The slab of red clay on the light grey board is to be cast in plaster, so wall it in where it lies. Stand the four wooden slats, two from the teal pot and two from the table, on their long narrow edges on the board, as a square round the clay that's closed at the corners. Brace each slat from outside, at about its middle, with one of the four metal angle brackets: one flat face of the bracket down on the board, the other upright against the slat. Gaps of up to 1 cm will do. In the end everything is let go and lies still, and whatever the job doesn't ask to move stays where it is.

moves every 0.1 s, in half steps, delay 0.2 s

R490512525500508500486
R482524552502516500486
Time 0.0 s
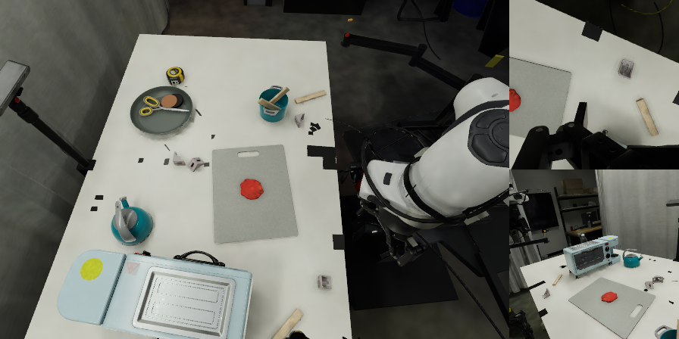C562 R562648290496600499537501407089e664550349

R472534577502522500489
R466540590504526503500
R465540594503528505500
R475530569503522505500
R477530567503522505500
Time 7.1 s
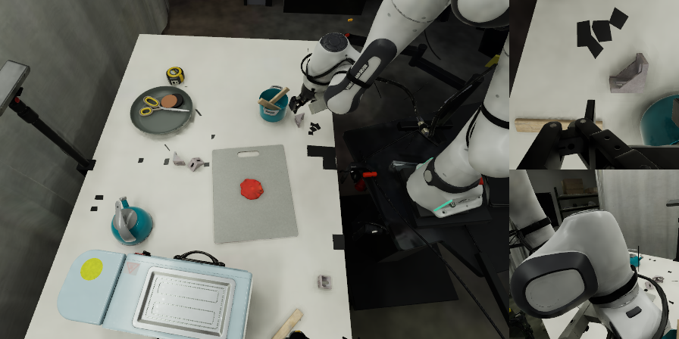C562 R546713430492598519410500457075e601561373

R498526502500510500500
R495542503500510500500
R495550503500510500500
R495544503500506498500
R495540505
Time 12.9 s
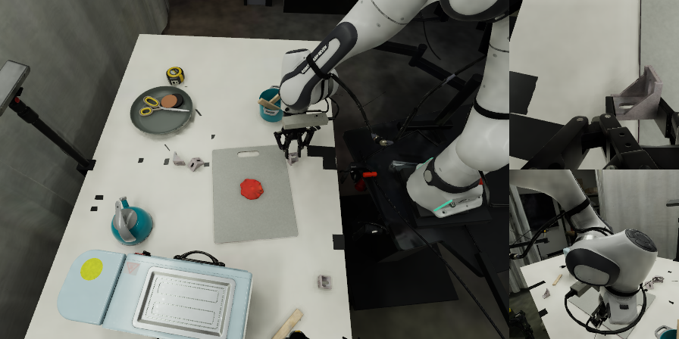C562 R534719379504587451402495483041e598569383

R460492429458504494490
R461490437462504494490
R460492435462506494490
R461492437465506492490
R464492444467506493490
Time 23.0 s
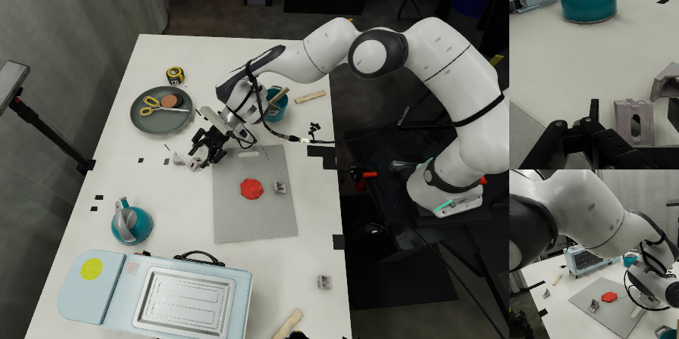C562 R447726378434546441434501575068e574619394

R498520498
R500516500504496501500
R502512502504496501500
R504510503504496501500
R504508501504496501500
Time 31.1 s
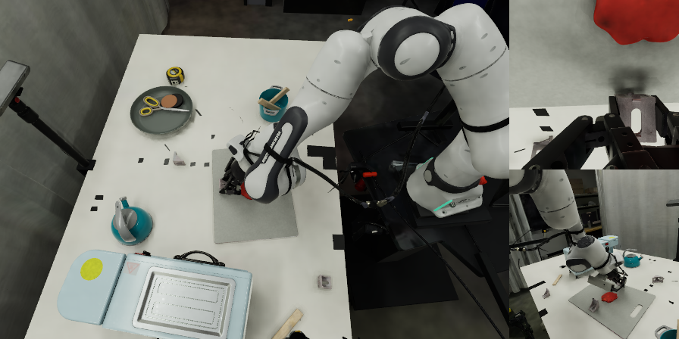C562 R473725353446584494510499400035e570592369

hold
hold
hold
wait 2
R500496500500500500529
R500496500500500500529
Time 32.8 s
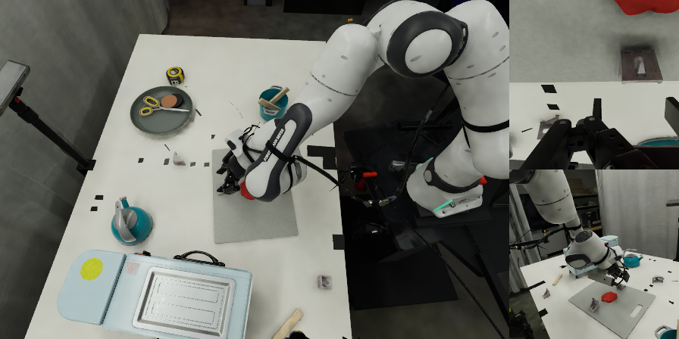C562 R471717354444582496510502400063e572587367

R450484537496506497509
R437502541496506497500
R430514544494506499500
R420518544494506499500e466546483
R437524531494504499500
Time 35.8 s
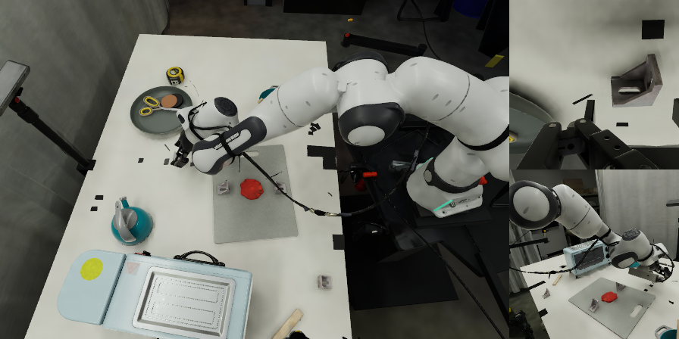C562 R428723383440580503497501400075e560617356

R502530498
R502530498
R502528500
R500520500
R500510502
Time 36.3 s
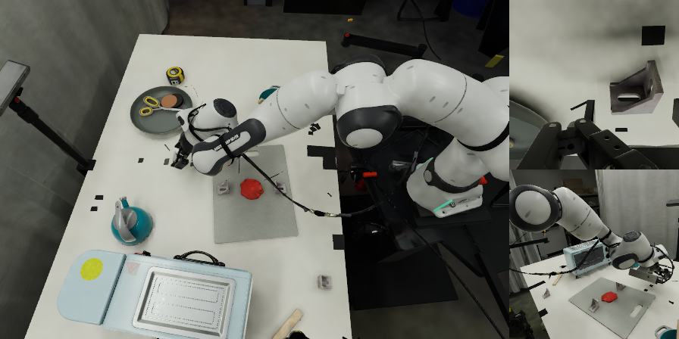C562 R428726383441581502497500400075e559619356

hold
R500496502
R500494502
R502496500
hold
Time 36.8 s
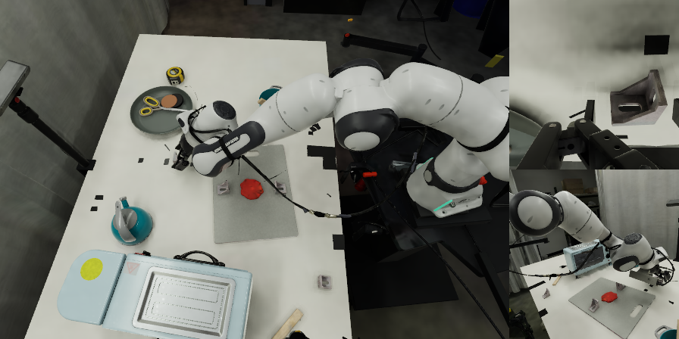C562 R428728383441581501498500400075e559621356

hold
hold
R504500499
R504500499
hold
R504500499
R504500499
R504500499
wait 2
R502496498
R500496498
R500496500
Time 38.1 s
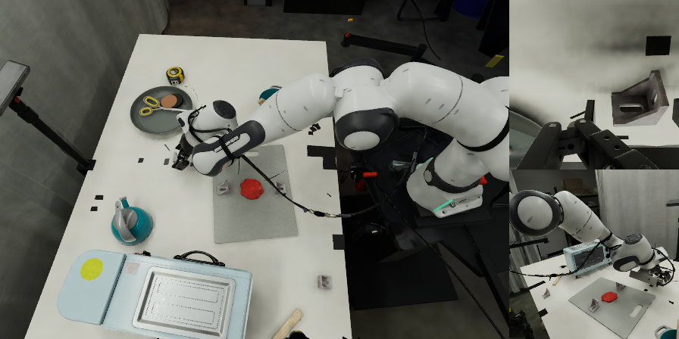C562 R428729383441581501498500400075e559621356

hold
hold
hold
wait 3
R500500500500502500460
R500500500500502500460
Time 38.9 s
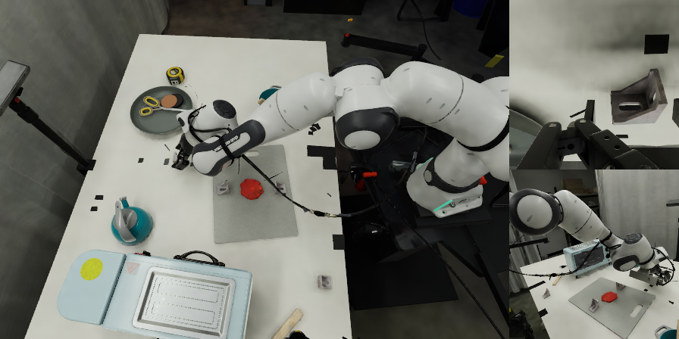C562 R428728383441581501498500400075e559621356

R500500500500502500460
R500498500500502500460
R500498500500502500460
R500500500500502500460
R500500500500502500460
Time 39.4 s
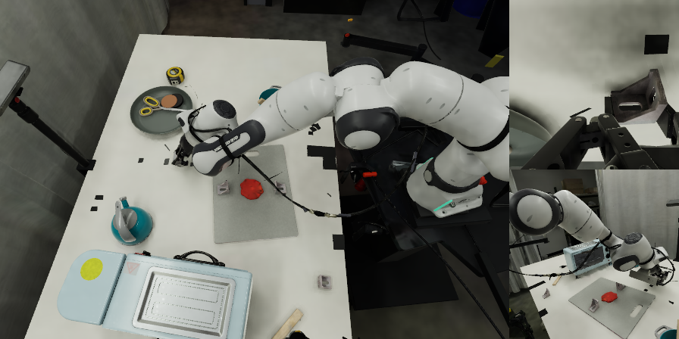C562 R428728383441581501498500400043e559621356

R500500500500502500460
R504478499500502498460
R506456499
R525442496502500490490
R544436493501498480490
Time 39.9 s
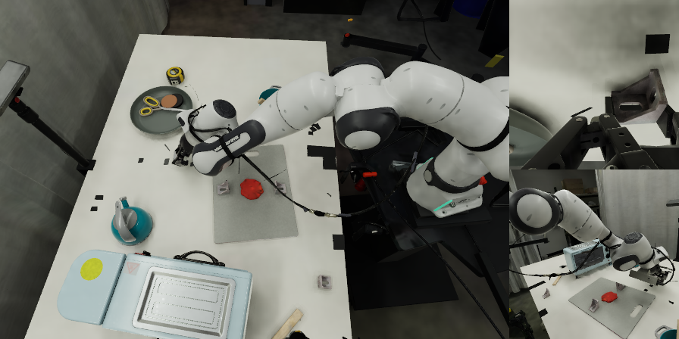C562 R428727383441581502497500400042e559619356

R575454489502498464490
R595472488501498454490
R609490487502498448490
R614500485504496446490
R583502487504496462490
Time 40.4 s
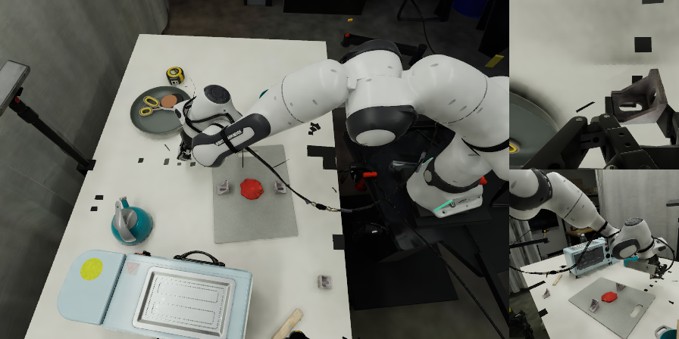C562 R435719383453588502498501400042e561608351

R579504486504496462490
R581504484503496458490
R561504485503496468490
R561500485504494464490
R571500483502494460490
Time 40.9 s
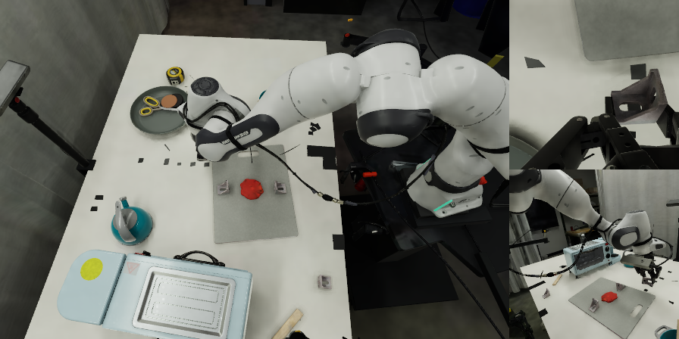C562 R455720383483599503500503400042e563599345

R551500484503494468490
R551498484503494466490
R557498483502492460490
R539498486503494470490
R540500488503494468490
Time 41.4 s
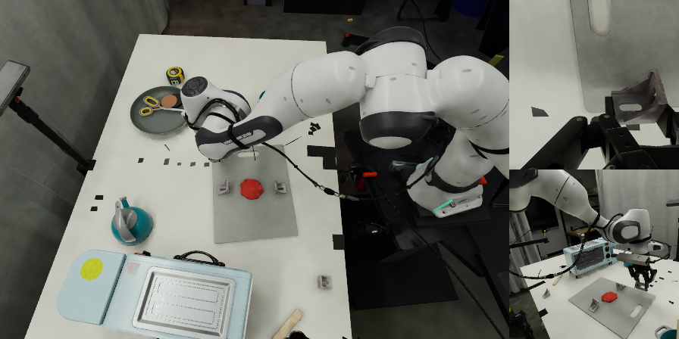C562 R470720381508600503503503400042e564598344

R551504488504492462490
R534508489505492470490
R536512491505492466490
R548516491504492460490
R529518494505492468490
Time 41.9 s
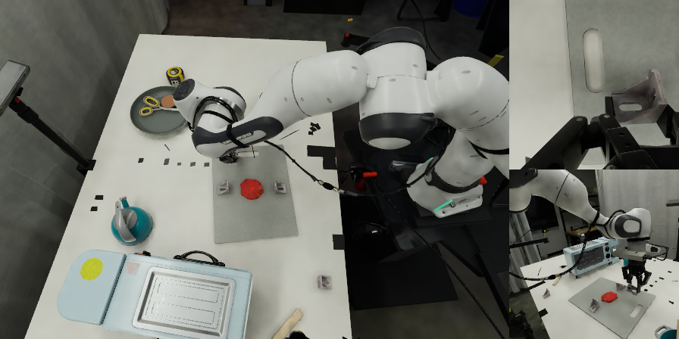C562 R484718380531595503505501400042e564598344

R529522494503492468490
R531522497503492468490
R525522498502492472490
R516530499502492476490
R510536500501492480490
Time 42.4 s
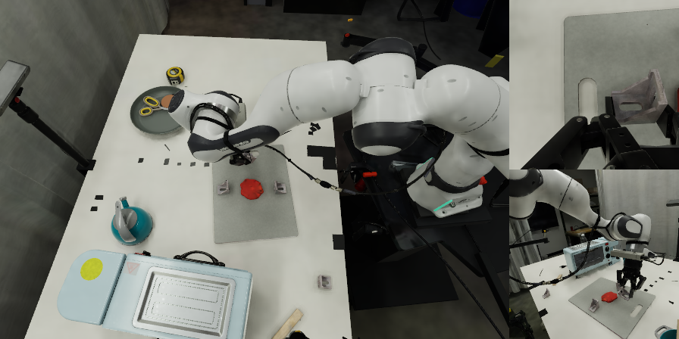C562 R496718378552585503507500400042e562604344

R500534498502494486490
R490540498501494492490
R482540497500494498490
R478540497
R476538496
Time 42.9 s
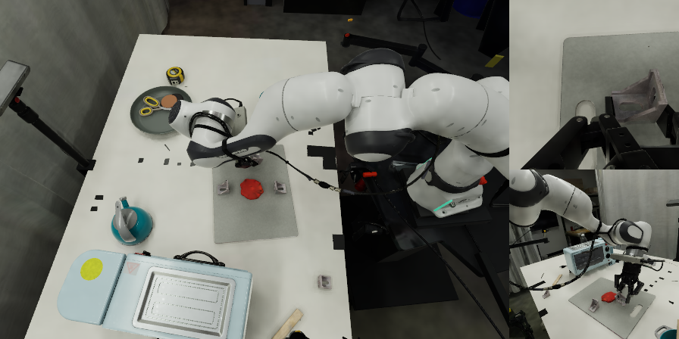C562 R502721379562579505508500400042e560610344

R474538496
R475540494
R475542494
R475538492
R475532492
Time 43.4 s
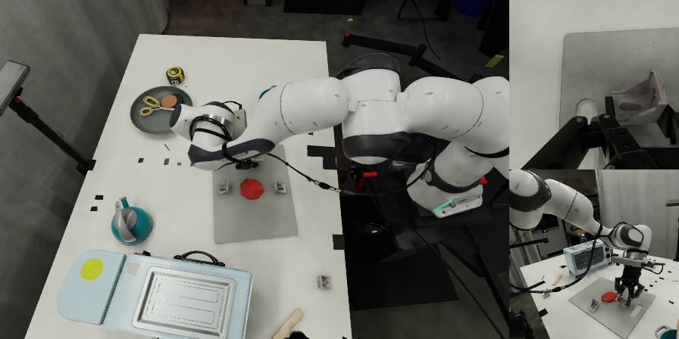C562 R502724379562578506508500400042e560613344

R475528492
R473524490
R473524490
R473524490
R477520492
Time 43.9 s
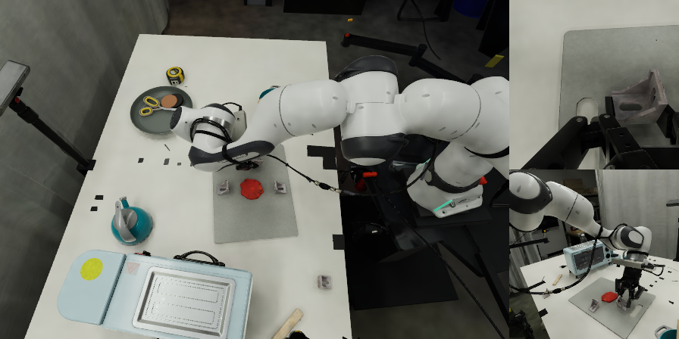C562 R502725379563578506509500400042e559615345

R478512497
R480502499
R484498500
R492498501
hold
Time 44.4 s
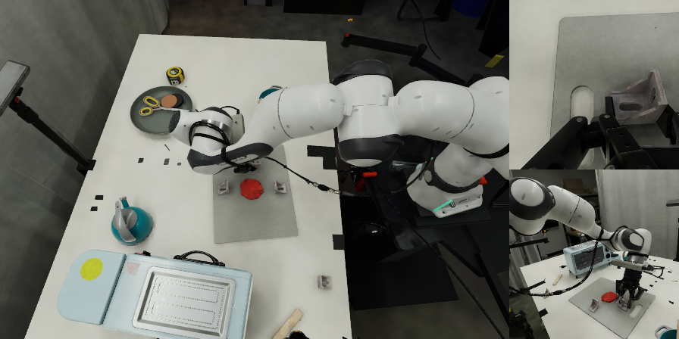C562 R500728378562578506509500400042e559618346

hold
hold
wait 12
R502498498500500500526
R502498498500500500526
R502498498500500500526
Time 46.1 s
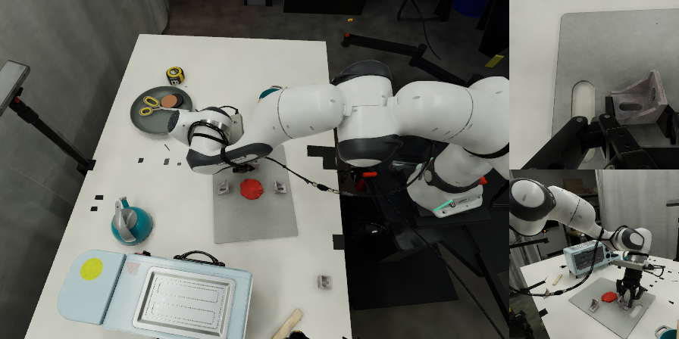C562 R499728378561579506510500401042e559618346

R500496498500500500519
R498486498500500500510
R501478496
R503460496
R507444497
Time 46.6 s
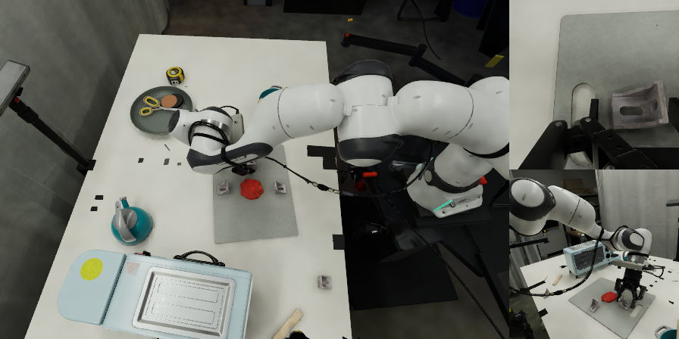C562 R499728378562579506510500400068e559618346

R509426505
R514414514500500500500
R524418540500500502472
R533428560497500504472
R535448564495498503475
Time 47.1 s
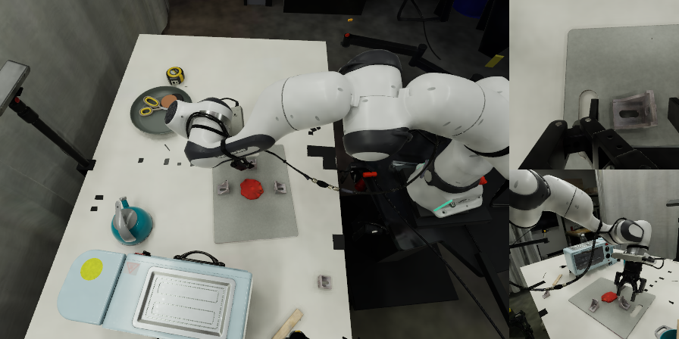C562 R499718380560580506509501400066e560610346

R535464572495496507485
R532474578495496509495
R533476584495496509500
R523480562495496507500
R520478564495496509500
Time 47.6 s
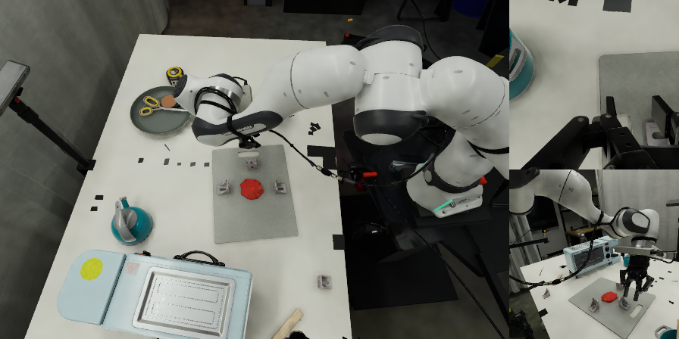C562 R505709392558581506508501400040e563599347

R519476570496496510500
R524472581496496512500
R516478563496496510500
R518476566496496510500
R517474571496496510500
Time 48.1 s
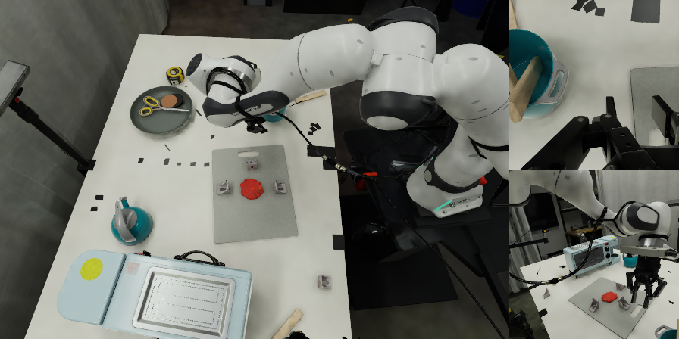C562 R510706405554584505508501400040e566593351

R519472584496494512500
R514476567496494510500
R516476569496496510500
R517474575496496510500
R517470586496496512500
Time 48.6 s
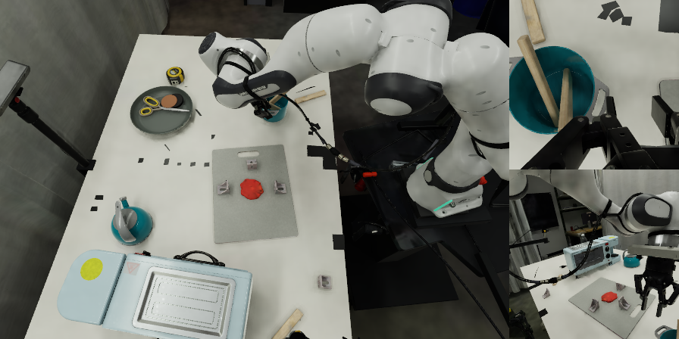C562 R514702417550586505508501400040e569588355

R512476569496496510500
R513474571498496510500
R512476569498494510500
R510476568498494510500
R510476564498494510500
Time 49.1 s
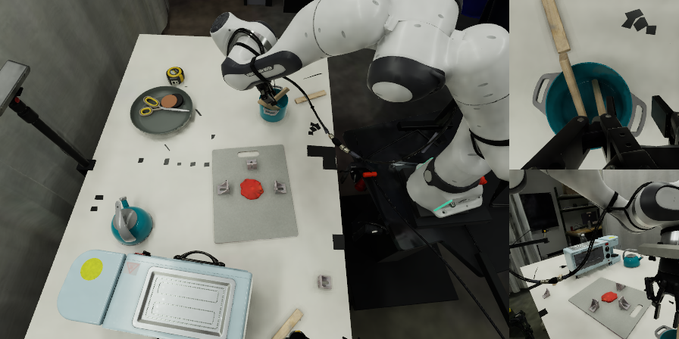C562 R519699430546589504508500400040e572585360

R504480549499494508500
R503482543499494506500
R500484538499494506500e511494522
R498486536499496506500e509496522
R499486534497496506500
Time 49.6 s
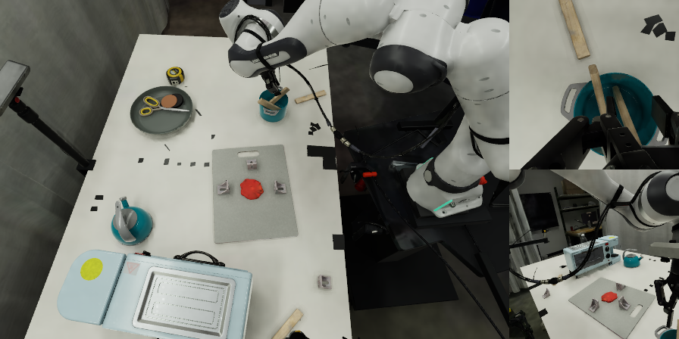C562 R522696438543590504508500400040e574583363

R497488532497496506500
R495488532497494506500
R493488531499494506500
R491488529499494506500
R490488523499496504500
